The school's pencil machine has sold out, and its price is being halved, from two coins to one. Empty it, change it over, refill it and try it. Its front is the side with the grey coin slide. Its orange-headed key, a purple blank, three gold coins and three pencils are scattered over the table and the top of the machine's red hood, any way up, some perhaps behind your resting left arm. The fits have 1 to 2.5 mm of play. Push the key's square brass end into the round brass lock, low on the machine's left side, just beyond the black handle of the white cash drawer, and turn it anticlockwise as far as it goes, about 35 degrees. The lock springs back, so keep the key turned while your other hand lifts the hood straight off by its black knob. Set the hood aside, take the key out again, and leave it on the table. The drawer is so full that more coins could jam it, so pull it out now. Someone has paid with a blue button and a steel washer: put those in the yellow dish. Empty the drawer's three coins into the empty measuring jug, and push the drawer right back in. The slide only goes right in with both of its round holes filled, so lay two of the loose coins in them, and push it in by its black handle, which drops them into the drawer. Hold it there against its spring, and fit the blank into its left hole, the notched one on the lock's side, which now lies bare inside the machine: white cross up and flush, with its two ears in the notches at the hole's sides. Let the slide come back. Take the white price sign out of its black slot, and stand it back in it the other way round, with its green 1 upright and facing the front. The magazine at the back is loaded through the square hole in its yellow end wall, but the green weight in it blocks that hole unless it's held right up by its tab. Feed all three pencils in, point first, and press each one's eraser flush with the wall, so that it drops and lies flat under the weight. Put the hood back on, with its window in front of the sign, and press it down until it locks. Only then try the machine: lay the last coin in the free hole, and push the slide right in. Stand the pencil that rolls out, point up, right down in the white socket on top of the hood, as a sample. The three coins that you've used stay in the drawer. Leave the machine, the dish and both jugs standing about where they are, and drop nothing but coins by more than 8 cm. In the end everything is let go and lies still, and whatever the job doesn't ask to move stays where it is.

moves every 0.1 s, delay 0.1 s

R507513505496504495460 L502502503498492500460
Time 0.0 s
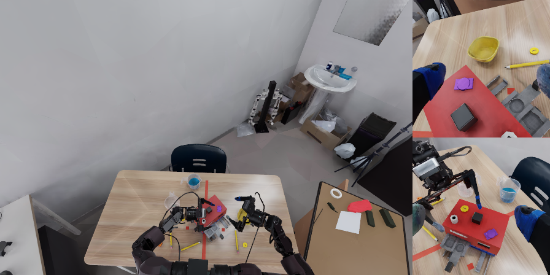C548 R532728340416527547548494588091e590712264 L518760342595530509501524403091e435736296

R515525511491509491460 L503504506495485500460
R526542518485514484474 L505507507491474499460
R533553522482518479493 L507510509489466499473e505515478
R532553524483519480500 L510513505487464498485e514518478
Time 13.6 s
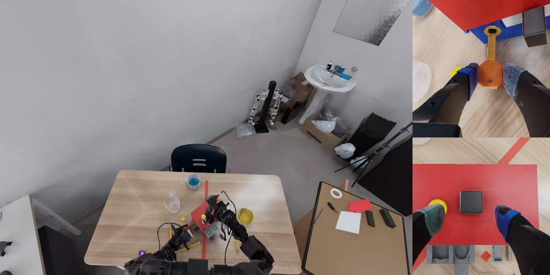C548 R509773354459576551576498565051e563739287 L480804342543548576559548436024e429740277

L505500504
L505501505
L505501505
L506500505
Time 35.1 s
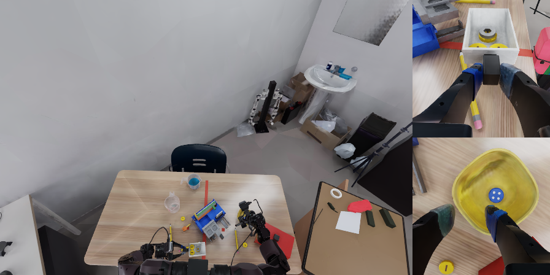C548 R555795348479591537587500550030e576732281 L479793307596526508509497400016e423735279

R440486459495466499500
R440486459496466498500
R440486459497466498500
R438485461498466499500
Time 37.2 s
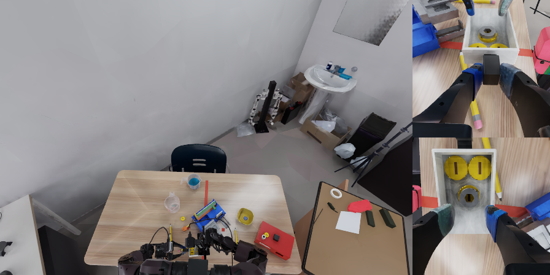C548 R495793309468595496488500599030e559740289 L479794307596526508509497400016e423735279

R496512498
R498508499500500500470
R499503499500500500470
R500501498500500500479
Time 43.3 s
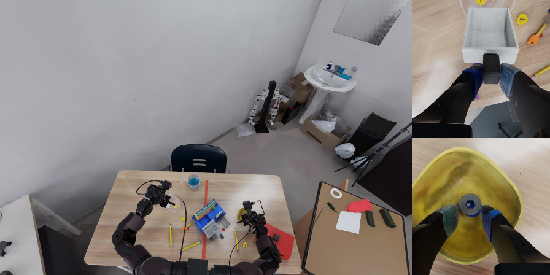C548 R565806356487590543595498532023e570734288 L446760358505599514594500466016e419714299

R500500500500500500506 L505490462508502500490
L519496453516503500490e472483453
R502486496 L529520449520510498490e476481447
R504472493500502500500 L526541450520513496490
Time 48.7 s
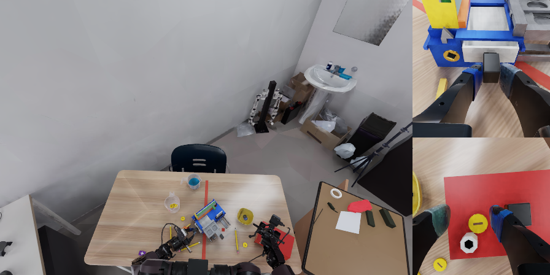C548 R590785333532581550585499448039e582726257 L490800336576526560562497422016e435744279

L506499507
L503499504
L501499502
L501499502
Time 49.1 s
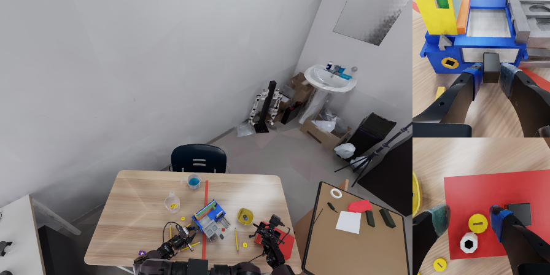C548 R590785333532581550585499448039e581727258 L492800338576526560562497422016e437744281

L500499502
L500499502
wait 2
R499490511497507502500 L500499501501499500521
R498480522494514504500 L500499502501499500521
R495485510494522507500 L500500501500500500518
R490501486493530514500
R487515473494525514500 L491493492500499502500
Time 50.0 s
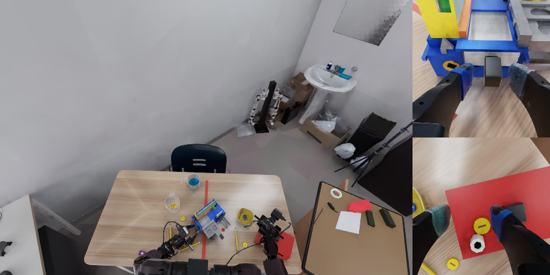C548 R591780335537587533572495431039e572738264 L492800339576525560563497422036e436744280

R490514476497517509500e465519498 L483486485499497503500
R495509486498508505500 L480476489495486511500
R496504495500503503500 L482471495490477519500
Re487505504 L482479506484472516500
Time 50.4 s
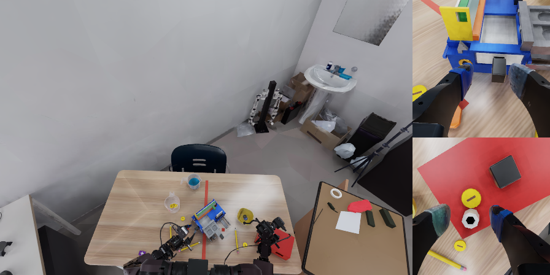C548 R588784327533592521557498418039e559746265 L488793338563535569573504431036e428740276

Re484506506 L476496515479469513500
R496500503 L469511522476469508500
R498499503 L471515526476470503500
L476511528479473500500
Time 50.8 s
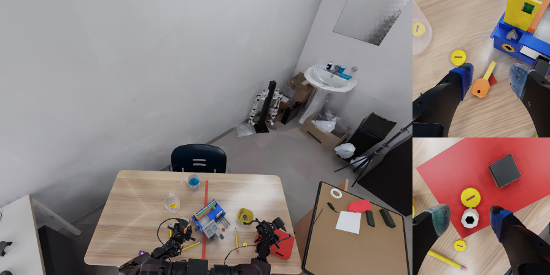C548 R588785327533592521556499417039e556747266 L476794345522566572595503468036e426738275

Re481506508 L478510526480476498500
Re477507510 L487511521488485498500e520510514
R496502501 L494513517495492499500e520511507
L502513504497498498500
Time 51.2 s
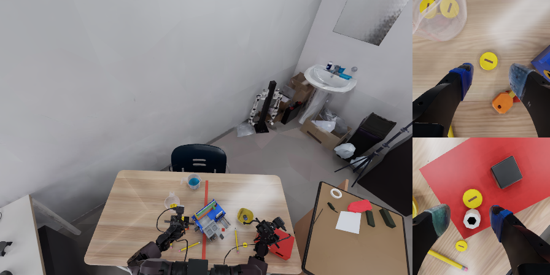C548 R588784327533592522556499417039e552749268 L467799356504580560600499496036e432741282

L503508497
L501502498
L500502499
L500502499
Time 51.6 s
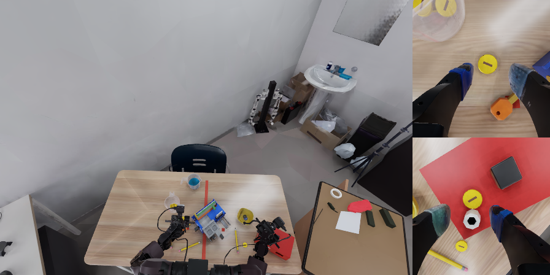C548 R588784327533592522556499417039e551749268 L468801356504581558600497496036e435743283

L500502498
hold
hold
hold
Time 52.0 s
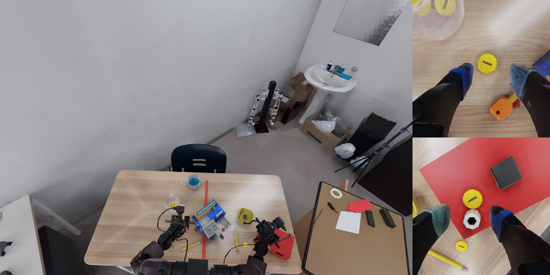C548 R588784327533592522556499417039e551749268 L468802356505582558600497496036e435743282

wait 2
R501510502
R502520504
R501523503
R500520501e489502506
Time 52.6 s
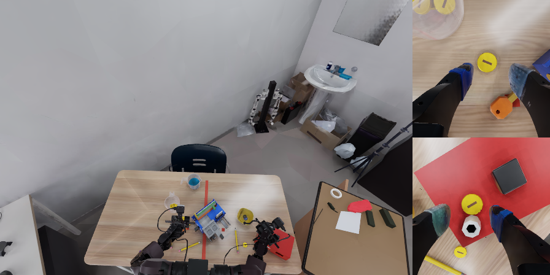C548 R589789328534592521556498417039e550749269 L468802356505582558600497496036e435743282

R500511501500499501461e490502505
R499505500500500501461
R501500501500500500475
R501501500500500500477
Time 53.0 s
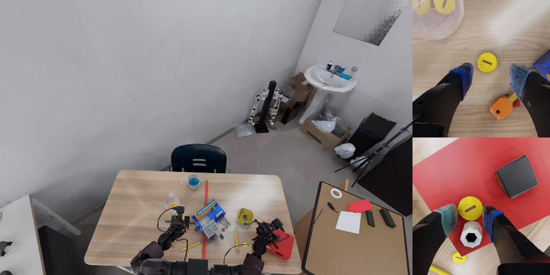C548 R589793328532592521557499418025e547750270 L468802356505582558600497496036e435743282

R500500500500500500477
R500500500500500500477
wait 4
L499510504
L498520507
L499521506
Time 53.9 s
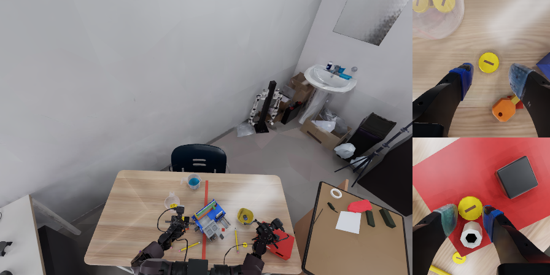C548 R589793329532592521557499418025e547750271 L467805356505582557600498496036e436743283

L502515506
L503507505501499500464
L503501503501499500464
L502500501500500500476
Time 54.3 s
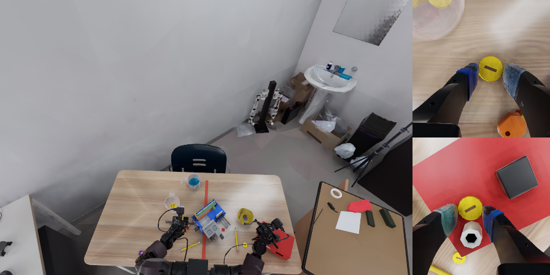C548 R589793329532592521557499418025e547750271 L467810358504581558600498496025e440745284

L501499501500500500477
L501499501500500500476
hold
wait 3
R501488500 L502486498500501501490
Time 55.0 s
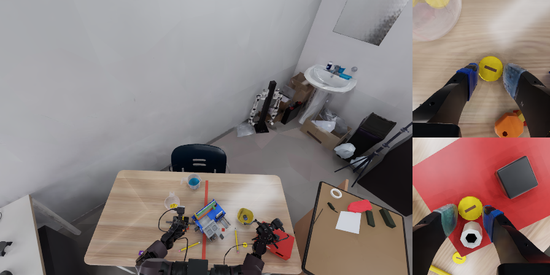C548 R589793329532592521557499418025e547749270 L468810358504582558600497496025e439744284

R501475500500500499490 L505471496500503501490
R488475507502489498490 L520455490501511501490
R474483514503477499490 L531448482501517501490
R456491520502465501490 L542446478501521500490
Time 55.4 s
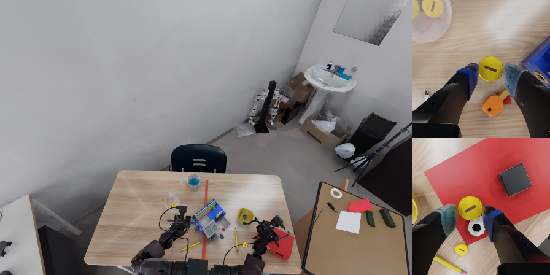C548 R586785330531592526565499424025e548749270 L474798354509583556599497488025e435742284

R449493524503460501490 L543447479502520501490e495496503
R445494525502457500490 L552465475503521500490e510505502
R446496523499457499490 L563484470502523498490
R451496522499461498490 L564508465499521499490
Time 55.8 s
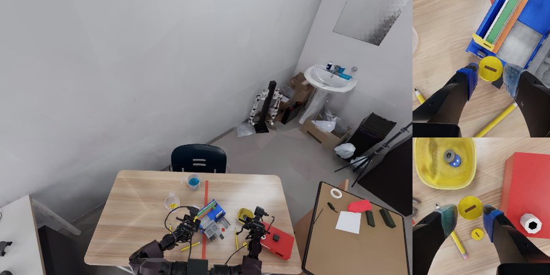C548 R565784339510592539595502470025e549749269 L492781344523582553592499461025e434741285

R456495522499465497490e513494519 L558519469499518499490
R467497515498474498490e512494516 L537524482500511499490e524514490
R479497511499481497490 L518525490500505499490e517511486
R492498505500491498490 L505517494
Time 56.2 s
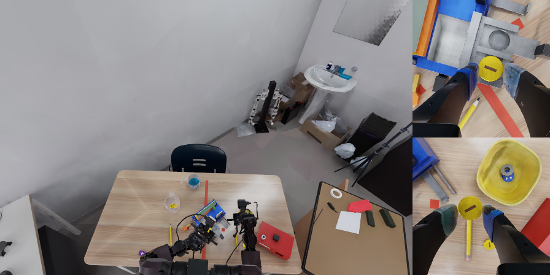C548 R550782346495592539599500513025e552748274 L511788334534582546582499442025e443746285

R496499502500497500490 L501507496
hold
hold
hold
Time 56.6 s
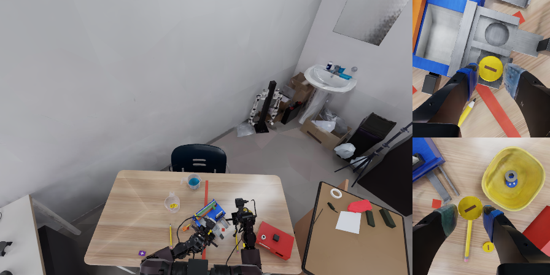C548 R548782347494592539598499517025e553747276 L511792332534582545582498442025e444747282

hold
L500502503
L499505505
L499508503
L499508501
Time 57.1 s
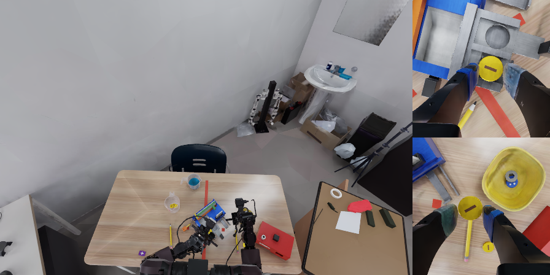C548 R548782347494592539598499518025e553747276 L511793333534582546581498442025e444747282

L500505500
L500503499
hold
hold
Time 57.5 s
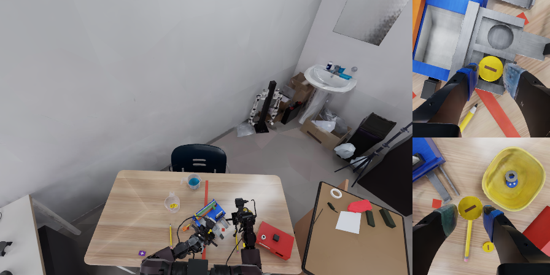C548 R548782347494592539598499518025e553747276 L511794334534582546582498442025e445747282

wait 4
L499496500
L498493500
L499498500
L499507499
L499507499
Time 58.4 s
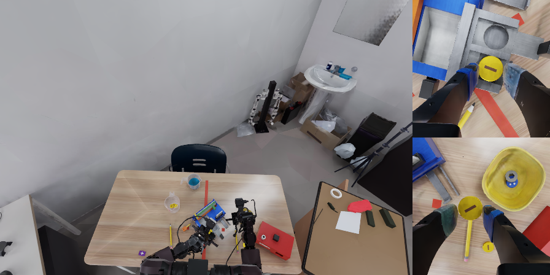C548 R548782347494592539598499518025e553747276 L512793333535582546581498442025e445747282

L499504499
hold
hold
hold
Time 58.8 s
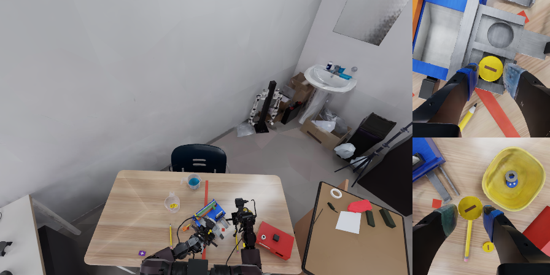C548 R548782347494592539598499518025e553747276 L511795334534582546582498442025e445747282

hold
L500500500500500500514
L500500500500500500510
L500500500500500500507
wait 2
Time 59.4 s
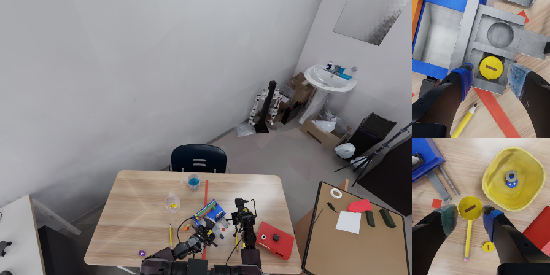C548 R548782347494592539598499518025e553747276 L511795334534582546582498442034e445747282

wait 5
L496487500502501501500
L491475501504503502500
L465483500514511507507
L440498499523519513507
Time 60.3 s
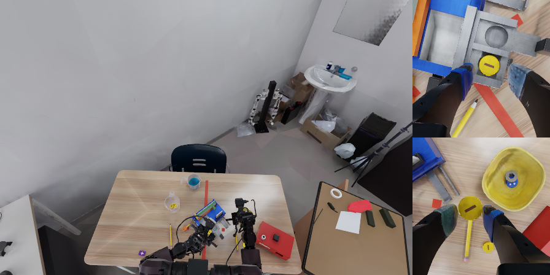C548 R548782347494592539598499518025e553747276 L510789333537579549579502438035e440745281

R486502495 L420513492523523518505
R471505490e494503491 L416516490520524518500
R448509482e486506486 L415513492514525517500
R436511477 L415512493509526518500
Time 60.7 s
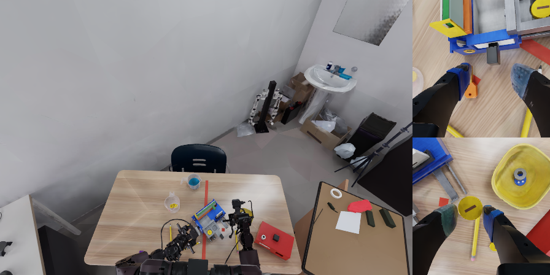C548 R542783345496592538599498517025e551748274 L486790332544567560552536422040e420732276

R433510476 L415510493504526517500
R437510478 L417508490500525516500
R460515486e493501495 L421506484494522514500
R478520492e504500499 L425505476488520513500
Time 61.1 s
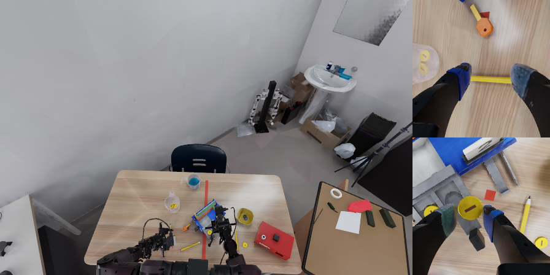C548 R519787337494592538598499518025e542750270 L457795325551574543511544411040e410716274

R499516497 L430504471483515511500
R501506500 L432504470480510510500
L437504471479505509500
Re509498505 L440504472478502508500
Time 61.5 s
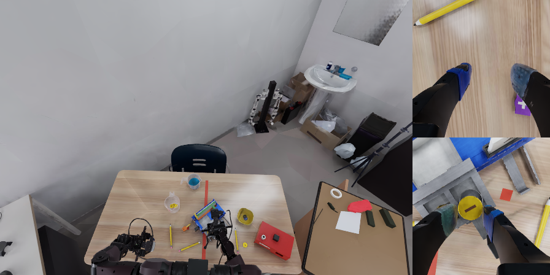C548 R516792336494592538598499519025e543750269 L430798311546588509486518402040e408711275

Re510498505 L461509484486500505500
R502499501 L483515496494500503500
L500511500
L502504502e502507499
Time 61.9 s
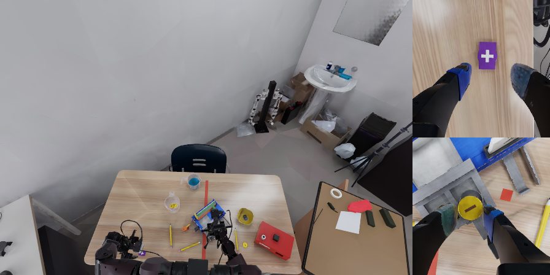C548 R516792336494592538598499519025e545750270 L416802304540592492486498401040e410714278

L501500503
hold
L500501498
hold
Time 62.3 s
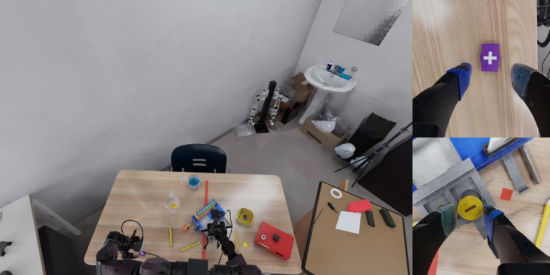C548 R516792336494592538598499518025e545750270 L416803305540591493485499401040e410716278

hold
hold
R499503502
R498506503501499500490
R498509501
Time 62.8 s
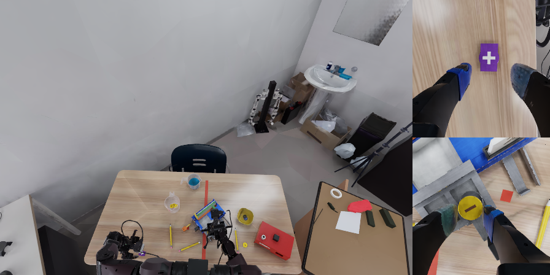C548 R516792336494592539598499518025e546750271 L416803305540591492485498401040e410716278

R498510498
R499507498498500500514e504499502
R498503497498499501510e504499503
R500501499500499500507
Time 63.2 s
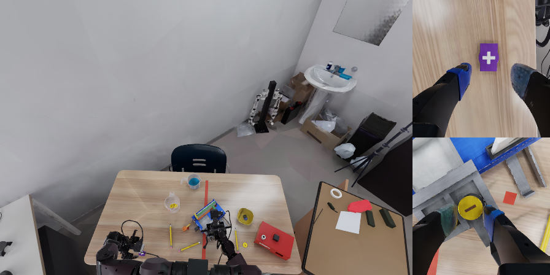C548 R515795336493592538598500519030e546750271 L416803305540592492485498401040e410716278

R502501500
hold
hold
hold
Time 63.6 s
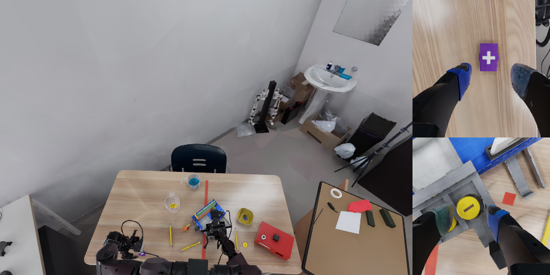C548 R515795337493592539598499519034e546750271 L416803305540592492485498401040e411716278

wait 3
L502510499
L505521498
L507523498
L507520499
L504511499500500500461
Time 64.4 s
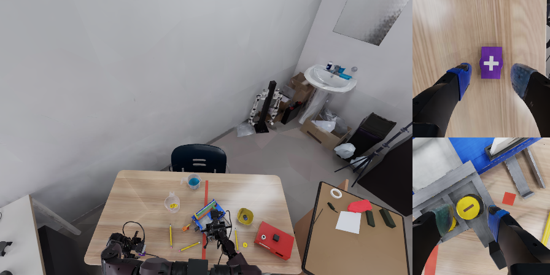C548 R515795337493592539598499519034e546750271 L417809305539592493485499401040e413721280

L503505500500500500461
L501501500500500500474
L501501500500500500476
L501501500500500500476
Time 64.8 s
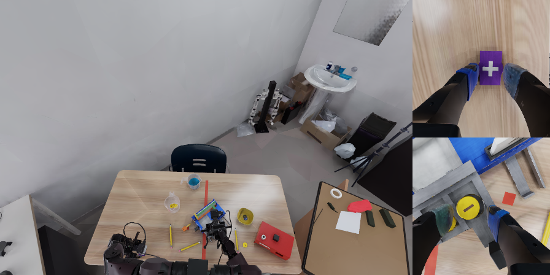C548 R515795337493592539598499519034e546750271 L418811305540591493486498401025e414723281

L501501500500500500476
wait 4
R500501500
R500503500
R500504500
R499505499
R499503499
R499503498
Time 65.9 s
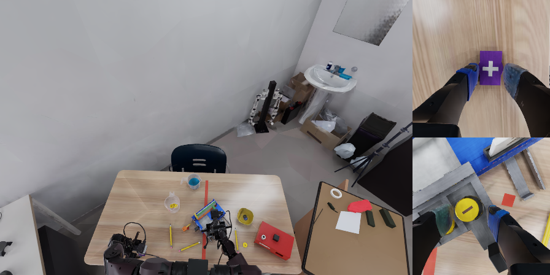C548 R515796337493592540598499519034e547750271 L418811305540591493486498401025e414723281

R502502499
R504502499
R505502500
R506501501
R506500501
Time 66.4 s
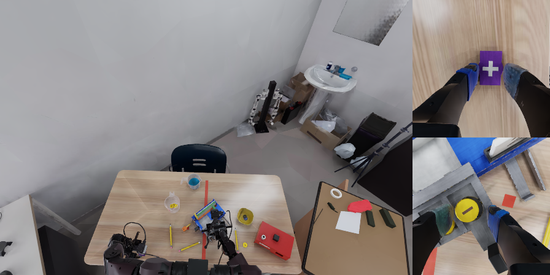C548 R516796337492592539598500519034e547749271 L418811305540591493486498401025e414723281

R506500501
R506500502e507498504
R506500502e507498504
R505500501
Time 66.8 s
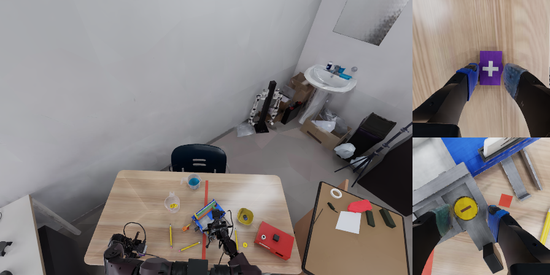C548 R517796337492592539598500519033e548749271 L418811305540591493486498401025e414723281

R501502500
R500503500
R500505500
R500500500
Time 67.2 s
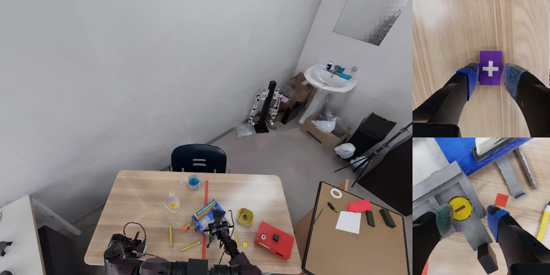C548 R518796338493592539598499519034e549749272 L418811305540591493486498401025e414723281

R500500500
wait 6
R501488499501500500500 L504489502501499498490
R502475499 L507477503503497496490
R507470490513491506467 L527473512510491486490
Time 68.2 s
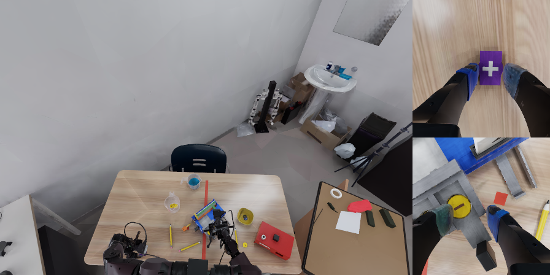C548 R519794337493592538598500519034e551748270 L420809306542590494486500401025e413722280

R513471480523483511467 L540476520516485479490
R524489462525479511481 L554480522515483476490
R528500457527478511500 L556481520512483477490
R525516460523479510500 L557481521507483482490
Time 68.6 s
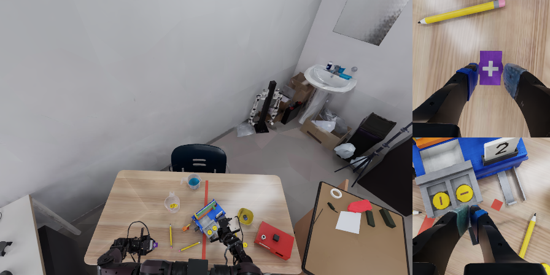C548 R523785330468571563590503543000e565742254 L438799315564573522510521403025e411718274

R520526468520481509500 L559482521501483486490
R515527479513487506500 L562479524496484492490
R510523486508492503500 L560478526492485497490
R502511494505495502500 L562476527487485503490
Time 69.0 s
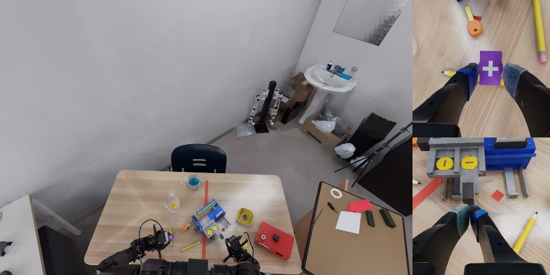C548 R530792319446548569578498562000e573733245 L461793325565565538537516409025e412721272

R500505498 L561477528483484509490
R497499500 L561474529483485511490
R497499500 L559474528482487513490
R497499500 L549477524487491509490
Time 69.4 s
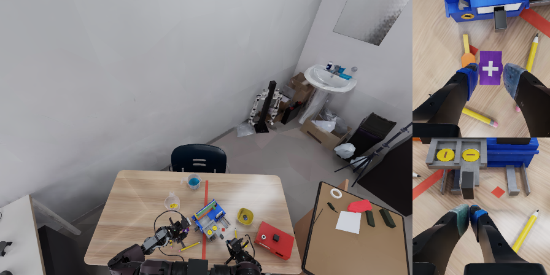C548 R531794318444546569577497564000e573733246 L480789333540586531559502419025e419730279

R497499500 L540479521493495504490
R497500499 L518490513498497503490
R498500500 L507495507
L500498503
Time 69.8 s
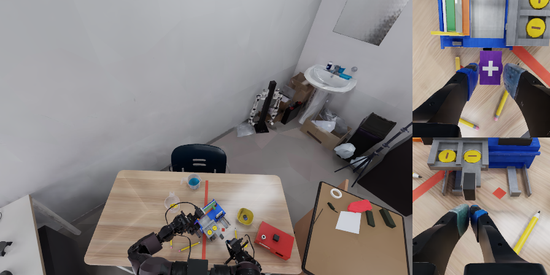C548 R530794318444546569576497564000e573733246 L493783338533591524564497423025e431737291

L497499503
L497499503
L497499503
L498499502
hold
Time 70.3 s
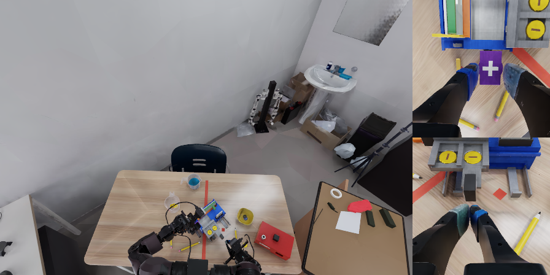C548 R530794319444546569576497564000e572733246 L493783339532591525564498424025e432737291

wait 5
R496499504
R492499508
R488499512
R487499513
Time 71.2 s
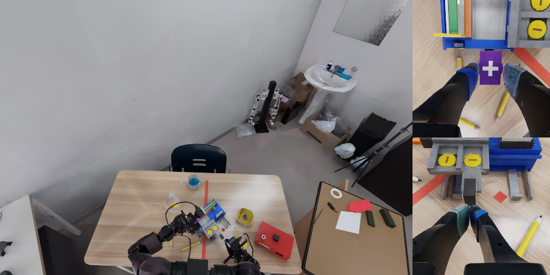C548 R529794320444546569576497564000e571735247 L493783339532591525565498424025e431737291

R485498516
R483497519
R482496521 L508505507
R481495521 L515510514
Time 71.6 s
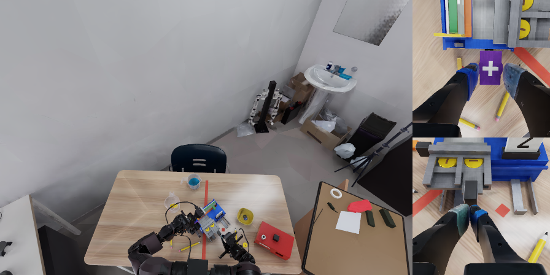C548 R524795326444547568576497565000e568738250 L492784339531592525565499424025e432737292

R483495520 L523514518
R484495519 L526514518
R487495516 L520516511
R488495514 L513517504500502498490
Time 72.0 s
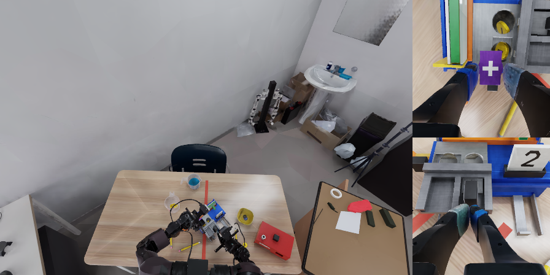C548 R519795332444548568576497565000e565742255 L499789346531592525566499425025e439739296

R492495509 L506512499
R495495505 L502505498
R496494505 L503501498
R496494505 L503501498
